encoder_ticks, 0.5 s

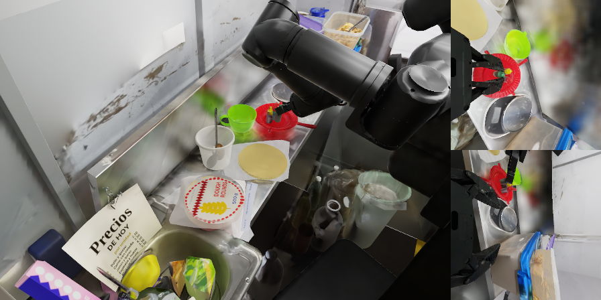R joints 46 -12 -5 -148 -13 22 4, 377 -211 116, 95 19 -25, 19 -98 -2, 95. L joints 72 164 39 -132 129 -48 72, 437 29 76, 71 0 -70, 0 -100 -1, 20. Camera -159 757 740, 57 -46 -68, -62 -78 0
2568,1916,1991,362,1903,2294,2089,95,2867,3914,2491,547,3518,1505,2868,20

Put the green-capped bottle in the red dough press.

2568,1916,1991,362,1903,2294,2089,95,2905,3918,2483,575,3496,1502,2868,13
